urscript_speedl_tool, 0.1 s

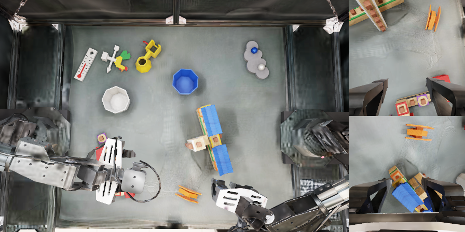R 150 722 -133, -31 93 19, -91 -35 24, 56. L -116 670 -78, 41 91 -6, -16 1 -99, 56. Camera 864, 1 100 10, 100 -1 0

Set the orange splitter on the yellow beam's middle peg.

speedl(in_tool([0.069, 0.014, 0.052, -0.22, -0.11, -1.02]), a=5) # right
rq_move(19) # right
speedl(in_tool([-0.101, -0.101, -0.180, 0.12, 0.27, -0.20]), a=5) # left
rq_move(19) # left
